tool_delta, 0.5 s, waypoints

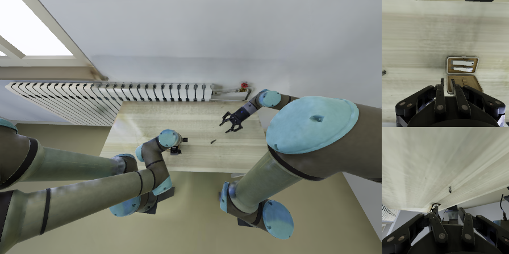R 192 648 337, -72 57 -39, 48 0 -88, 60. L -109 707 283, 0 94 34, -100 0 2, 22. Camera 770, -3 88 48, 100 4 0

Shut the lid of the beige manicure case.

R500500500500500500501 L465512473500511500500
